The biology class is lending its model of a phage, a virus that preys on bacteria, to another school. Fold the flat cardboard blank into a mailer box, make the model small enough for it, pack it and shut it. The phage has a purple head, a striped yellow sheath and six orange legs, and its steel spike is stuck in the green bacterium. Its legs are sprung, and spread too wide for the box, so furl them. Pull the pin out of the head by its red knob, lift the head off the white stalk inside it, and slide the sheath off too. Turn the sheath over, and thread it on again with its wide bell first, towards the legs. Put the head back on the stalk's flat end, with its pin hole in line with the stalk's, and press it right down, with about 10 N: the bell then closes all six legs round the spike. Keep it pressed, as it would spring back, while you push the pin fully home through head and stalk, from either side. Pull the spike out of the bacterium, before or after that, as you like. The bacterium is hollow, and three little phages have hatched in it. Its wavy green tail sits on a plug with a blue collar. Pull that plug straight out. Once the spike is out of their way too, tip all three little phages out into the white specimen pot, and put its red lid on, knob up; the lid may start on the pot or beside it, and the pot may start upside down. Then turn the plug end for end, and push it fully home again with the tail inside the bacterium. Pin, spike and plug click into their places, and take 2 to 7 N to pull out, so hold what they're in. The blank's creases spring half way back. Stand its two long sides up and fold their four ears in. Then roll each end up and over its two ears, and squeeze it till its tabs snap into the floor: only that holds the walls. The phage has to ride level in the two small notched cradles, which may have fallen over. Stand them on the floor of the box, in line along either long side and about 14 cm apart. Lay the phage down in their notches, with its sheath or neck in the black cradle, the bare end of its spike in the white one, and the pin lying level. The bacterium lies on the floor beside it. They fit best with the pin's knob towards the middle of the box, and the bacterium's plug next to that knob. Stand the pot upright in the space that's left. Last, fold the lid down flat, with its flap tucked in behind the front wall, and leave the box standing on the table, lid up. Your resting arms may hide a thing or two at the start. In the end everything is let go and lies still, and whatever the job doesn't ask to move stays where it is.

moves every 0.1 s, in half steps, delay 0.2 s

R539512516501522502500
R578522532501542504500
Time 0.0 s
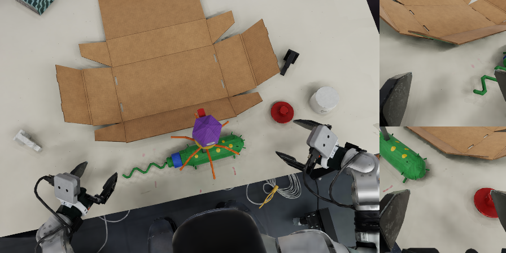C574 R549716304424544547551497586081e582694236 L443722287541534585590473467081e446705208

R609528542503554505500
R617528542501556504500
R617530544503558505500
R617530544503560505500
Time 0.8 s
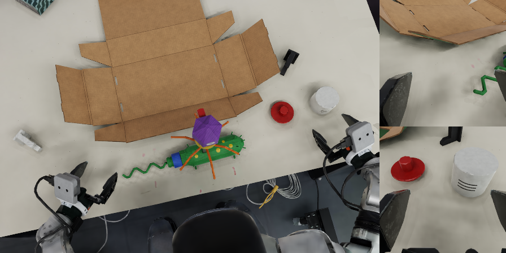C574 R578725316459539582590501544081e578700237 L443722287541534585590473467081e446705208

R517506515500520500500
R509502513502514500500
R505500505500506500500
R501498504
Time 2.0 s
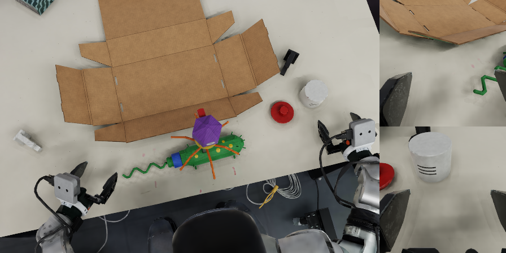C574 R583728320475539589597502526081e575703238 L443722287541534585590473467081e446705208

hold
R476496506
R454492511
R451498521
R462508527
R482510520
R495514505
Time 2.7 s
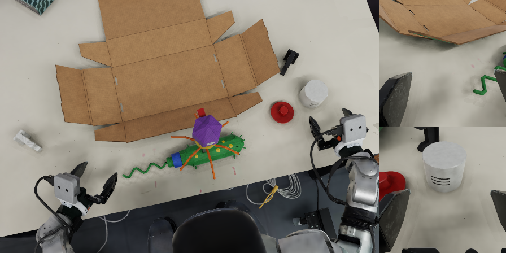C574 R577726323475538589596502526081e574704239 L443722287541534585590473467081e446705208

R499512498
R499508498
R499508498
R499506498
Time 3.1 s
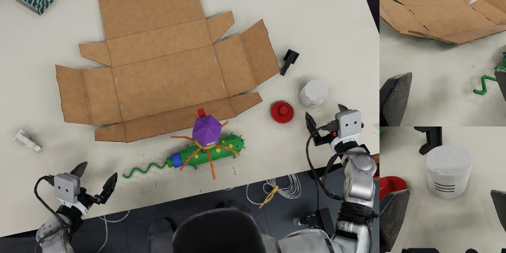C574 R575727325475539589596502526081e574704241 L443722287541534585590473467081e446705208

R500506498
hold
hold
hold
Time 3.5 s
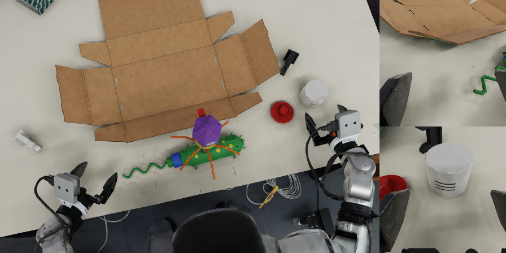C574 R575728324475539589597502526081e573704241 L443722287541534585590473467081e446705208

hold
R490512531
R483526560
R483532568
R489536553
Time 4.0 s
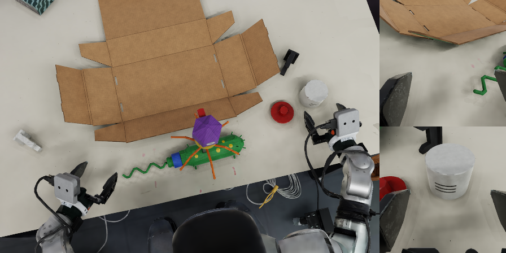C574 R574728328475538589596503526081e573705243 L443722287541534585590473467081e446705208

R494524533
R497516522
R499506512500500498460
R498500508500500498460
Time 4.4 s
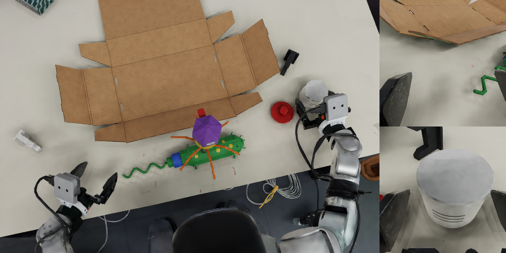C574 R571733336475539588597503526081e570705253 L443722287541534585590473467081e446705208

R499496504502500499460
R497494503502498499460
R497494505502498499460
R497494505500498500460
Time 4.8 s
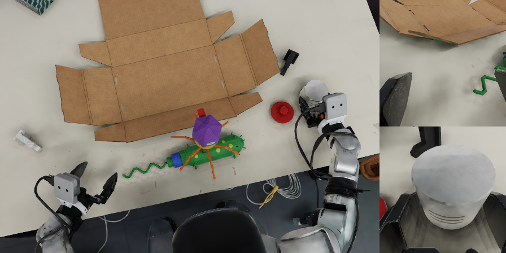C574 R572734337476540588597502525059e569705254 L443722287541534585590473467081e446705208

R496464501491492494490
R495436495483484487490
R487436478463474474490
R480456464447470464490
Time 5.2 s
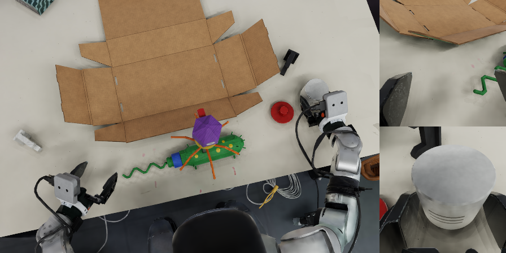C574 R572731337475543587596499528059e571703255 L443722287541534585590473467081e446705208

R477486445433474456490
R476498438432478452490
R481508429430482449490
R484518426429484447490
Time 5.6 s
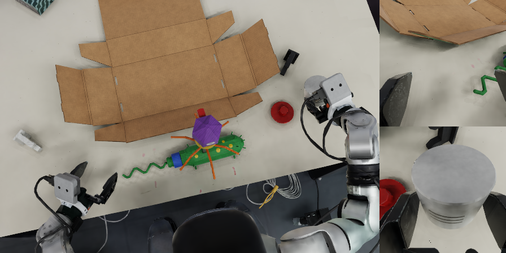C574 R570722332477572565588487546059e579691260 L443722287541534585590473467081e446705208

R492524426429484445490
R500524428430484443490
R512534429428482442490
R521534433428480442490
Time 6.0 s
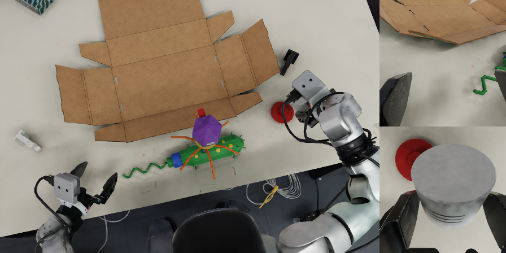C574 R564721322495595531574483565059e577677272 L443722287541534585590473467081e446705208

R529528452440480454490
R525526465449480464490
R523518481465486477490
R515510491473486483490
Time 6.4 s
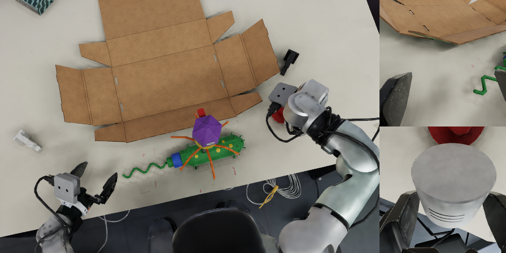C574 R564725313521598495558492581059e568669282 L443722287541534585590473467081e446705208

R511502499485492488490
R509498504490494489490
R504496507497498495490e485488509
R503494511e490486506
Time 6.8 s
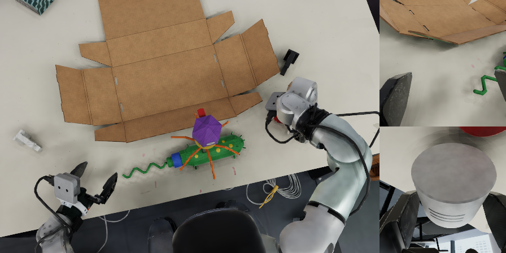C574 R566727310532593480550501587059e563669285 L443722287541534585590473467081e446705208

R499496504
R501496504
R500494508
R500494508
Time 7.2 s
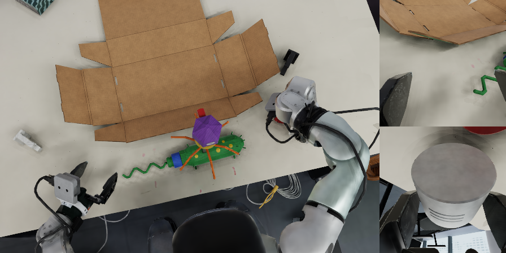C574 R566727310534592479548502587059e562668286 L443722287541534585590473467081e446705208

R499496504
R497498503
hold
hold
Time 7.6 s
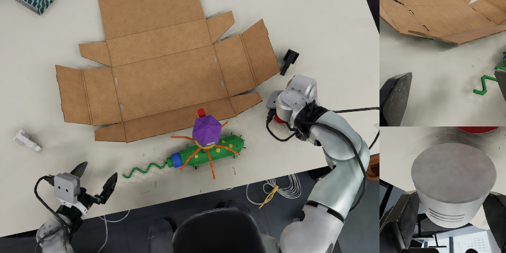C574 R567726311533592480550501587059e562668286 L443722287541534585590473467081e446705208

hold
hold
R500510500
R500518500
R500516500
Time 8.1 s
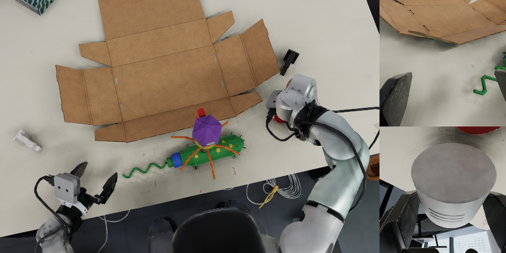C574 R566726311533592480550501587059e561668286 L443722287541534585590473467081e446705208

R500516500
R500516498
R500520498
R500512498
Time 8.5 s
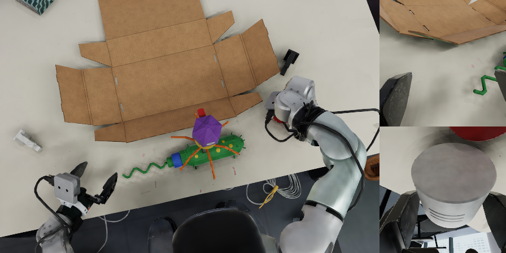C574 R566729311533592480549501587059e561669286 L443722287541534585590473467081e446705208

R500512500
R500514498
R501514496498498500514
R501514496498496500514
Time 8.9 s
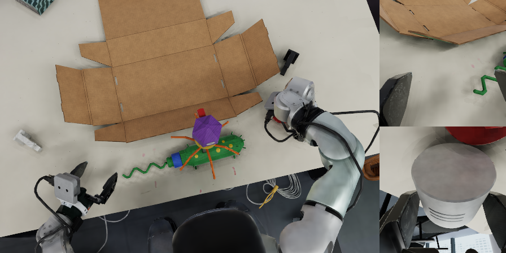C574 R566730312533592481551500586059e561670286 L443722287541534585590473467081e446705208

R501512494498496500512
R501504494
R501504496
R503502497
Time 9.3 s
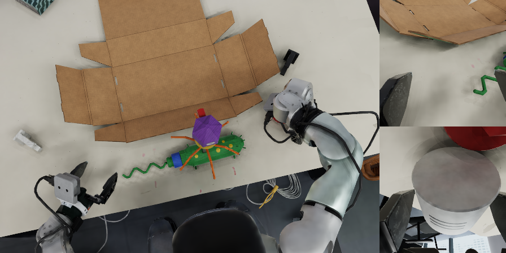C574 R566732312533592481549500587072e560671286 L443722287541534585590473467081e446705208

hold
R502500500507502512500
R500500502514500526500
R496500501520500536500
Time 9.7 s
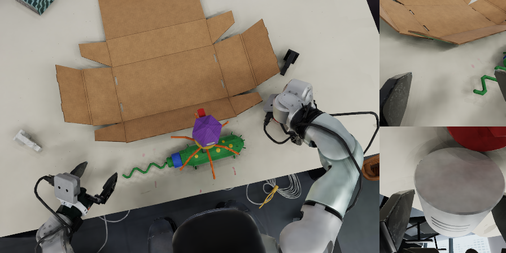C574 R566732311533593481550500587072e562671285 L443722287541534585590473467081e446705208

R480500507522494543500
R475498508524494543500
R477494511526496544500
R477494511526496544500
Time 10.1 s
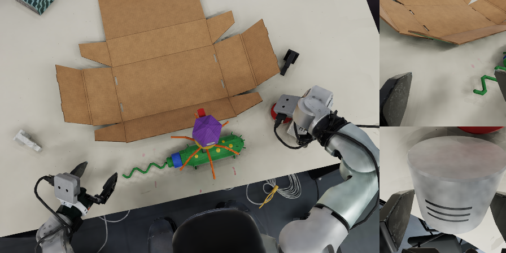C574 R569733310515598490552501586072e571670279 L443722287541534585590473467081e446705208

R476492513526496544500
R474490514528494544500
R476490514528496544500
R476490514528496544500
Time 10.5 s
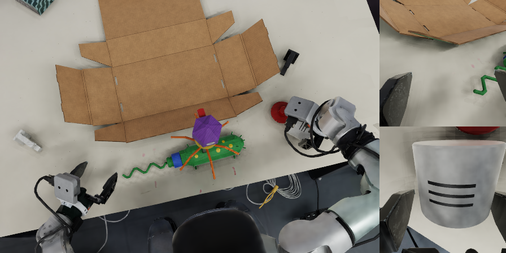C574 R568733310492600503552501586072e579668271 L443722287541534585590473467081e446705208

R478488515526496544500
R483484516528498544500
R486486515528500544500
R490486514528500542500
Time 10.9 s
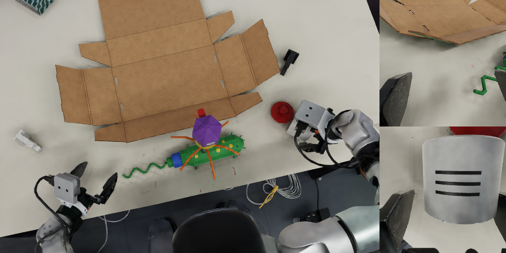C574 R566734310468594515550503587072e583667265 L443722287541534585590473467081e446705208

R492486516528500542500
R492486515528500542500
R493486513527500542500
R497484512527502540500
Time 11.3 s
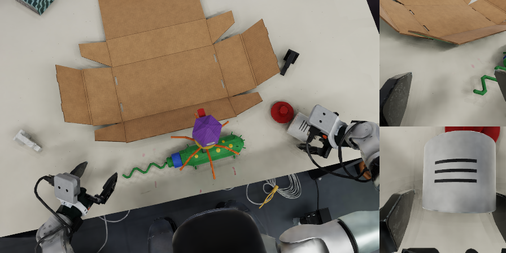C574 R565734311447580528550503587072e584670262 L443722287541534585590473467081e446705208

R499486510527502540500
R504488507527502538500
R506488508527502538500
R511488507523504531500
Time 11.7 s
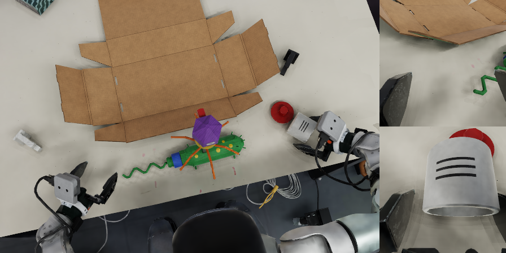C574 R563734312429560538549504587072e584679260 L443722287541534585590473467081e446705208

R515488506519504523500
R514488503512504511460
R512494503507504504460
R506496500502500500460
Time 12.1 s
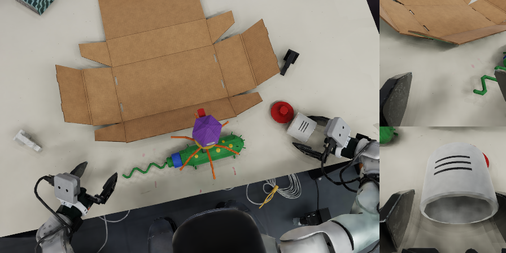C574 R562733313420540544549503587066e580689260 L443722287541534585590473467081e446705208

R504496499502502500460
R502498499501502502460
R502498499
R504498501
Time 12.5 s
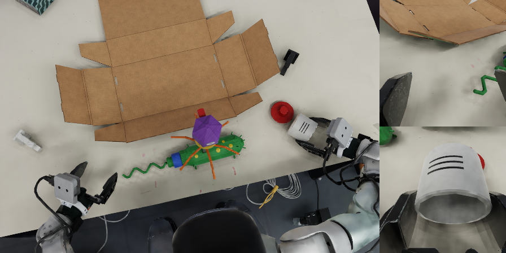C574 R563733313420539545549502587059e579690261 L443722287541534585590473467081e446705208

hold
hold
hold
hold
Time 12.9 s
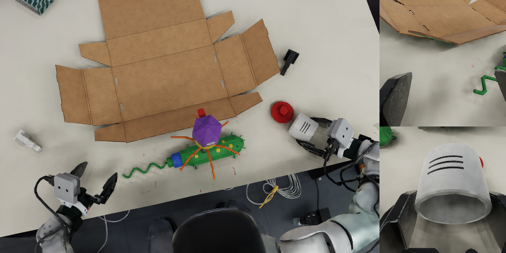C574 R563732313420538546550502587059e580689261 L443722287541534585590473467081e446705208

R503468505501492488490
R508438510502486478490
R512432519504472453490
R509452523503462441490
R516470527506456429490
R527482523503458424490
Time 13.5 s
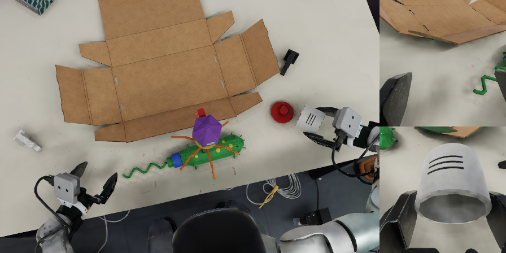C574 R565721317422550539540490591059e583679262 L443722287541534585590473467081e446705208

R538494522504460420490
R544500523504460420490
R545510526504460419490
R543514527506458419490
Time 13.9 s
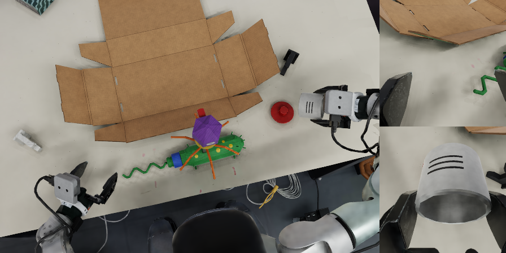C574 R567715323441577524505474596059e580671270 L443722287541534585590473467081e446705208

R545522526506458419490
R545528528506458419490
R542536531506458421490
R542542531506458421490
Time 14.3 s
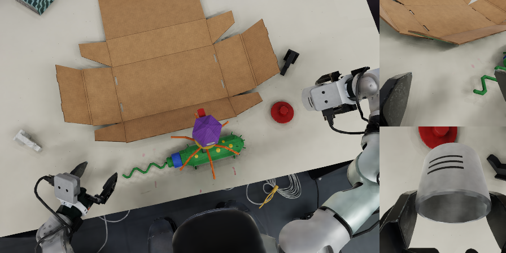C574 R571716330475595519468474591059e573669278 L443722287541534585590473467081e446705208

R536538528507464432490
R533532523507470442490
R519524523506476458490
R515516522506480467490
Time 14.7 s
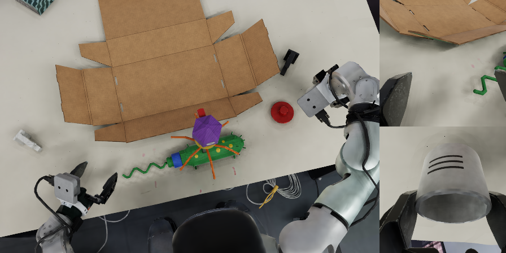C574 R576723334510597520439490579059e568669282 L443722287541534585590473467081e446705208

R514506518506488475490
R511500515505490481490
R503498511505494489490
R504494509504496493490
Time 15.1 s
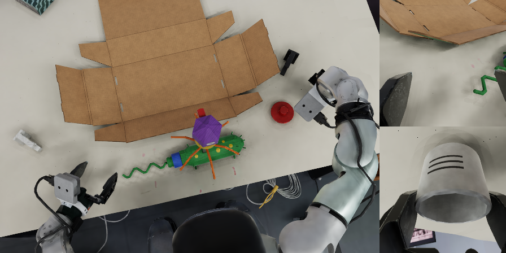C574 R578727337524594524431499572059e567670283 L443722287541534585590473467081e446705208

R502492509
R506492508
R506492508
R504492507
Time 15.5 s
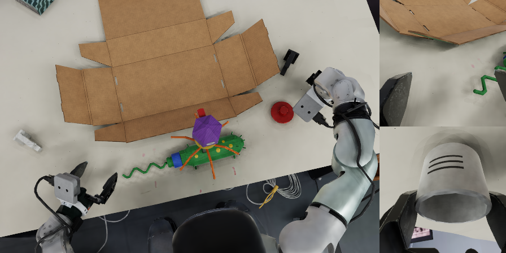C574 R578727337526593525429500570059e566670283 L443722287541534585590473467081e446705208

R499496504
hold
hold
hold
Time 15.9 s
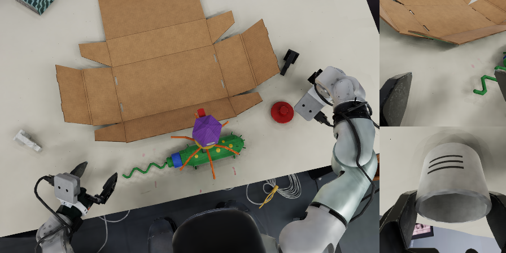C574 R579726338527593526429501570059e566670283 L443722287541534585590473467081e446705208

hold
R501508502501500496490
R503514503502500492490
R505518503502500490490
R506516500500500492490
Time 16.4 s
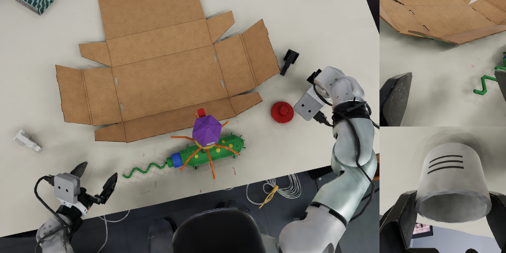C574 R579727338528592527429501570059e566670283 L443722287541534585590473467081e446705208

R504518499
R503520497
R505520497
R505514497
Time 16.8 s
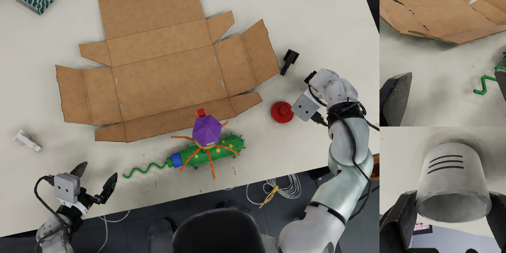C574 R579729339531591528429503570059e565672284 L443722287541534585590473467081e446705208

R505510497500502500516
R503508497500500500516
R503508495498500500513
R501506496
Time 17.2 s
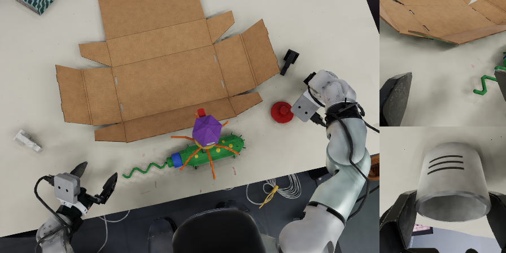C574 R579731339532590528429503570067e564673284 L443722287541534585590473467081e446705208

R503506495
R503504497
R501502496
hold
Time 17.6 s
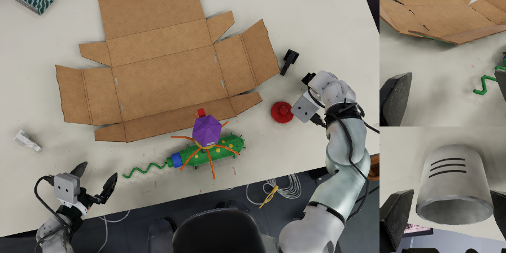C574 R579731339532591528429503570074e564673284 L443722287541534585590473467081e446705208

hold
hold
hold
R497484497
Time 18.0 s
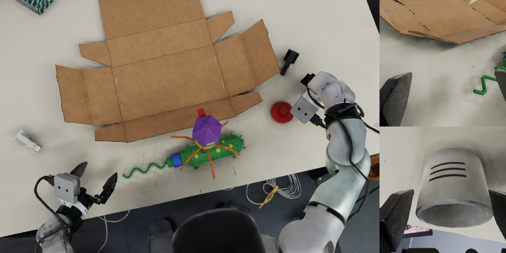C574 R579731339532591528429504570074e565673284 L443722287541534585590473467081e446705208

R490470491
R479452486
R462444486500498506500
R468426488
R465416491500498506500
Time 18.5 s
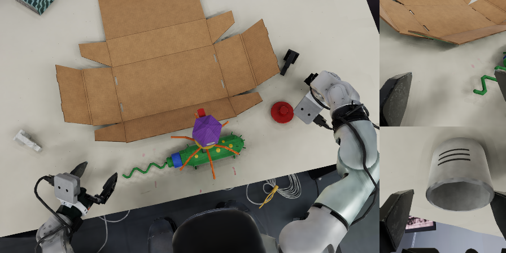C574 R580726336534590527430505571074e569669281 L443722287541534585590473467081e446705208

R474404496
R480400497
R486436498
R490474499
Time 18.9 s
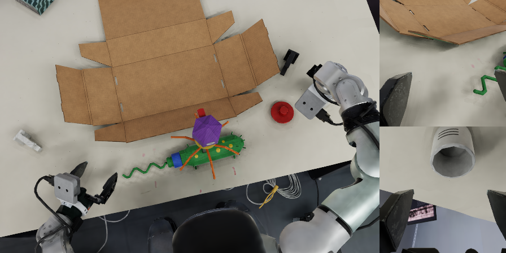C574 R577710335534590528430504571074e572662279 L443722287541534585590473467081e446705208

R494496499
R493496502
R491496502
R491496502
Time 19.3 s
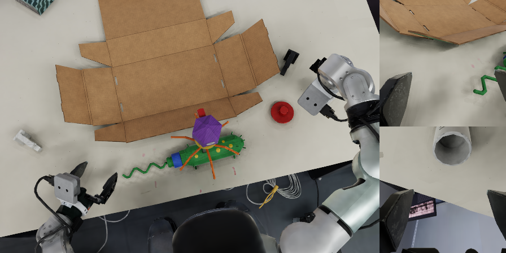C574 R576705335533590527430505571074e572660278 L443722287541534585590473467081e446705208

R491498502
R493498502
R496498501
hold
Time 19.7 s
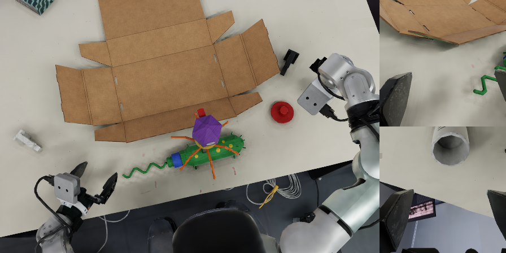C574 R576704335532591527429504571074e572660278 L443722287541534585590473467081e446705208

hold
R496502501e500500500
R487506503502500507500e500504500
R472512503503500513500e502508500
R455520505502500523500e502514500
R441522506504500532500e501518502
R427524504505502538500e504522501
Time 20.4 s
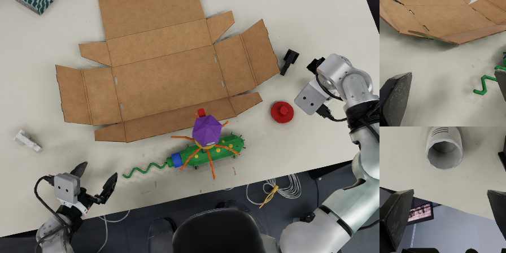C574 R573705335528592528429500571074e572660278 L443722287541534585590473467081e446705208

R417520504507504547500e504524499
R406518503505508553500e504528499
R403512500504512559500e505530497
R402504498503514563500e507534496
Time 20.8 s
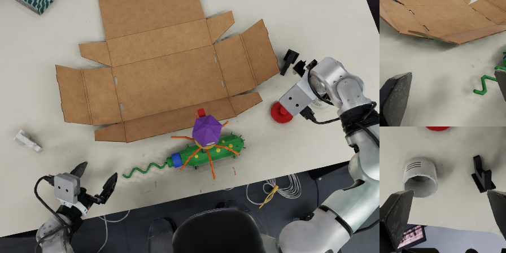C574 R561710335506595529433482572074e573664278 L443722287541534585590473467081e446705208

R406492497502518566500e509536490
R412484496501522570500e512538486
R422472497498528572500e513538483
R436466494496532571500e514538477
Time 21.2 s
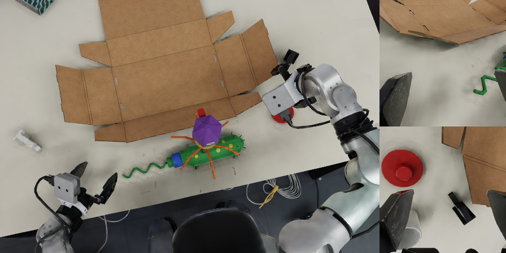C574 R546713334475592529451462578074e574671277 L443722287541534585590473467081e446705208

R450460493494536571500e517538473
R467454494491538568500e518538470
R483448496491540566500e517534465
R500448494491542562500e518532461
